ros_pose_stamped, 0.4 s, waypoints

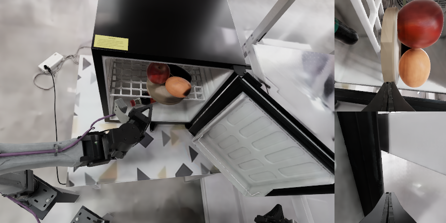R 378 -676 193, 99 -14 -3, -14 -99 -3, 0. L 401 -82 296, 98 -2 -17, 17 -3 98, 0. Camera 115 -163 871, 48 4 -88, 47 -85 22
right_pose: {position: {x: 0.3777, y: -0.6759, z: 0.1926}, orientation: {x: 0.717, y: -0.060, z: 0.694, w: 0.038}}
right_gripper: {position: 0.0000}
left_pose: {position: {x: 0.4014, y: -0.0815, z: 0.2963}, orientation: {x: 0.553, y: 0.531, z: 0.456, w: 0.453}}
left_gripper: {position: 0.0000}

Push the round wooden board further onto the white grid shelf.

right_pose: {position: {x: 0.3777, y: -0.6759, z: 0.1923}, orientation: {x: 0.713, y: -0.062, z: 0.697, w: 0.037}}
left_pose: {position: {x: 0.4201, y: -0.0929, z: 0.2924}, orientation: {x: 0.544, y: 0.538, z: 0.454, w: 0.457}}
